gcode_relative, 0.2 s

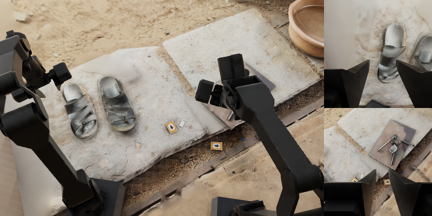R 340 -139 238, 47 -4 -88, -16 -99 -4, 23. L 331 451 149, 4 -1 -100, 61 -79 3, 50. Camera -27 6 905, 42 6 -91, 14 -99 0

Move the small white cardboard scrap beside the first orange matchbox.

T1 G91 G1 X-5.2 Y29.4 Z-45.8 A0.9 B7.0 C-3.4 S23.9
T2 G91 G1 X-19.2 Y-0.8 Z27.3 A2.1 B-2.0 C0.2 S49.7
